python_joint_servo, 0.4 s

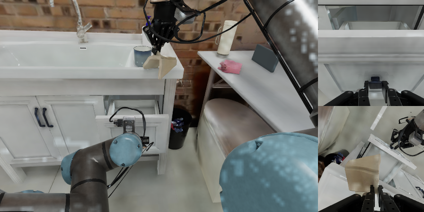R joints 99 -91 61 -79 -83 -21, 477 -61 722, 30 18 -94, -52 85 -1, 9. L joints 12 -107 137 -132 -43 -252, 397 34 373, 74 1 -67, 1 -100 -1, 29. Camera -102 -5 897, 81 -11 -58, -10 -99 5
right.servo_j([1.730, -1.592, 1.063, -1.374, -1.446, -0.371])
right.gripper.move(0.009)
left.servo_j([0.215, -1.875, 2.392, -2.311, -0.757, -4.397])
left.gripper.move(0.029)

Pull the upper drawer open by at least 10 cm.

right.servo_j([1.766, -1.571, 1.372, -1.557, -1.479, -0.461])
right.gripper.move(0.000)
left.servo_j([0.112, -1.960, 2.413, -2.147, -0.740, -4.545])
left.gripper.move(0.044)
